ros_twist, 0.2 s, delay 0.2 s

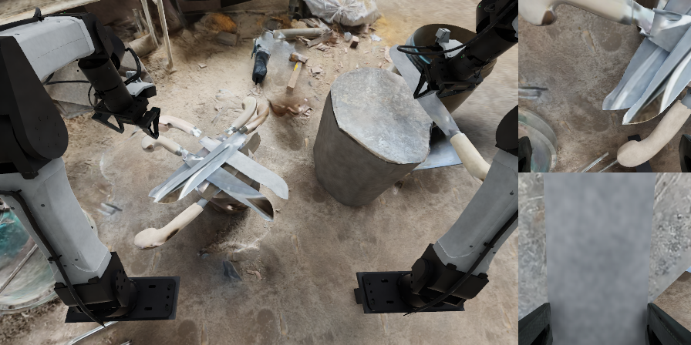R 449 -422 392, 21 5 -98, 6 -100 -4, 59. L 381 331 322, -8 -5 -100, -26 -96 7, 97. Camera -23 45 820, 49 -4 -87, -3 -100 3

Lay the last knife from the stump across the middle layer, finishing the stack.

right_twist: {linear: {x: -0.001, y: 0.000, z: -0.003}, angular: {x: 0.01, y: 0.02, z: 0.00}}
right_gripper: {position: 0.018}
left_twist: {linear: {x: -0.011, y: 0.059, z: 0.030}, angular: {x: -0.01, y: 0.02, z: 0.14}}
left_gripper: {position: 0.098}
